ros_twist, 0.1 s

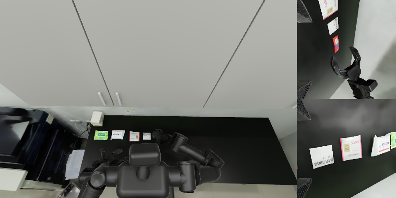R 357 -42 93, 25 59 -77, 97 -17 19, 108. L 207 158 150, 51 -82 -25, -63 -55 54, 108. Camera -97 -40 1403, 55 3 -83, 2 -100 -1

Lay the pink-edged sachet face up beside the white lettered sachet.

right_twist: {linear: {x: -0.044, y: -0.150, z: 0.040}, angular: {x: -0.12, y: -0.13, z: -0.09}}
right_gripper: {position: 0.108}
left_twist: {linear: {x: 0.000, y: 0.000, z: 0.000}, angular: {x: 0.00, y: 0.00, z: 0.00}}
left_gripper: {position: 0.108}
